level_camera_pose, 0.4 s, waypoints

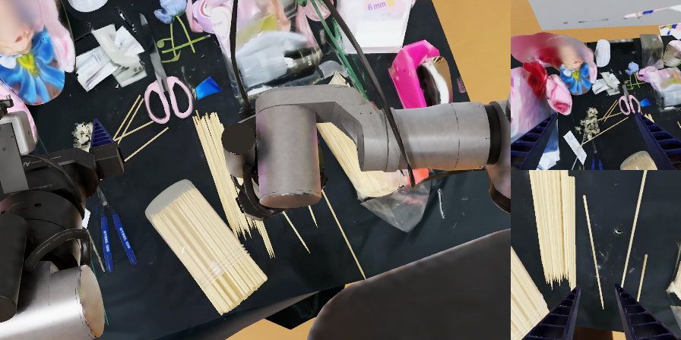R 41 967 158, -2 100 -1, 90 2 43, 46. L -244 765 211, -15 58 80, 98 -3 21, 103. Camera 1009, 0 98 21, 100 0 0
R510742289498600499590502543046 L439691303485558580598497521103

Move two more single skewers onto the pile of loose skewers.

R515743288499600500590501544046
